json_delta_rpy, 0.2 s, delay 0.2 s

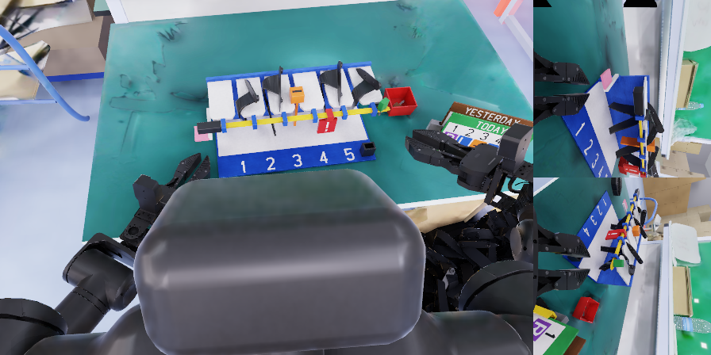R 448 -356 126, 75 56 -35, 60 -80 0, 22. L 484 128 35, 88 -43 -21, -44 -90 0, 17. Camera 5 4 775, 50 -4 -87, -7 -100 0

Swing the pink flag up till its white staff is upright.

{"right": {"grip": 0.22}, "left": {"position": {"x": 21.9, "y": 0.7, "z": 4.2}, "grip": 0.00}}
